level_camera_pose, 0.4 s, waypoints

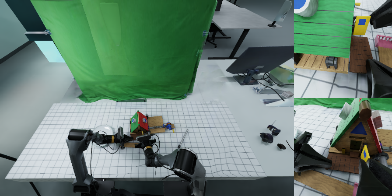R -39 834 353, -25 49 84, 96 1 28, 12. L -129 877 356, 89 42 19, 21 0 -98, 0. Camera 899, -1 76 65, 100 1 0
R490708338475549584596501528012 L468719339589542519521500402000

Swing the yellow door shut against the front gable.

R492708337477549584596499527012
